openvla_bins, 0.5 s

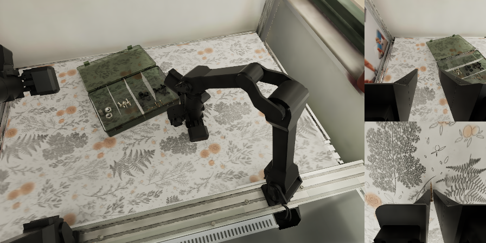R 37 17 821, 0 54 84, -20 -83 53, 5. L -390 -97 578, -16 -25 95, 98 -17 12, 35. Camera 716, 0 -54 -84

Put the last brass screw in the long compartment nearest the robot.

127 119 114 128 129 129 0 128 128 128 128 128 128 104
